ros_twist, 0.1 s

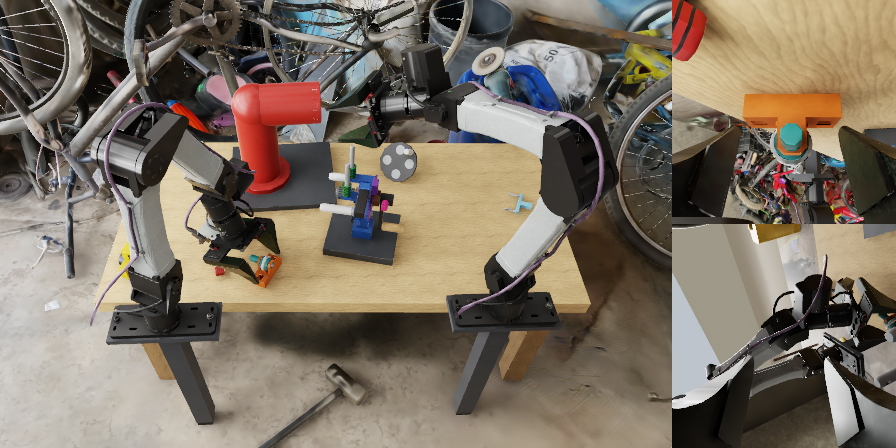R 279 -18 724, 41 81 -42, -26 -34 -91, 62. L 158 152 434, -17 -29 -94, 88 -48 -1, 86. Camera -578 26 1402, 66 -3 -75, -4 -100 0

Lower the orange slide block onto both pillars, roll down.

right_twist: {linear: {x: 0.000, y: 0.000, z: 0.000}, angular: {x: 0.00, y: 0.00, z: 0.00}}
right_gripper: {position: 0.062}
left_twist: {linear: {x: 0.014, y: -0.010, z: -0.014}, angular: {x: -0.02, y: -0.06, z: 0.06}}
left_gripper: {position: 0.087}
